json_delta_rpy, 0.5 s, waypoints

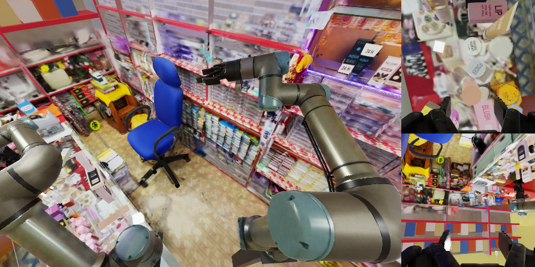R 506 28 603, 36 87 -32, -92 38 0, 69. L 378 1000 148, 0 0 -100, -56 83 0, 62. Camera -128 65 925, 68 -4 -73, -5 -100 1

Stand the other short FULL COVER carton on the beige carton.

{"right": {"position": {"x": -81.8, "y": -114.8, "z": -21.1}, "rotation": {"roll": 0.7, "pitch": -0.2, "yaw": -22.8}}, "left": {"position": {"x": -0.1, "y": 0.0, "z": -0.2}, "rotation": {"roll": 0.1, "pitch": 0.0, "yaw": 0.0}}}
